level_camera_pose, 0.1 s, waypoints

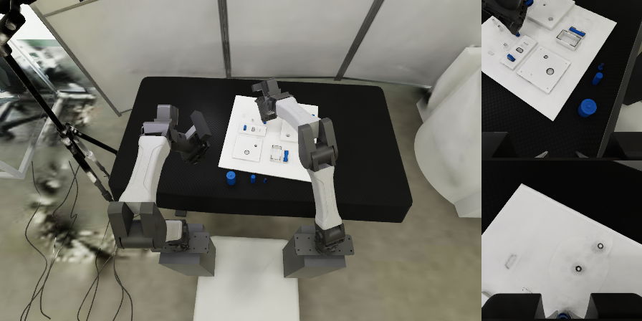R 97 927 694, -19 82 53, 94 0 33, 9. L -143 786 436, 61 74 26, 39 0 -92, 30. Camera 955, -1 88 47, 100 1 0
R524732424481582553594500533009 L464697359561574526539500408030

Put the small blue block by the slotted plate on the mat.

R525725420482583552594500533000 L464697359562575526539499408030
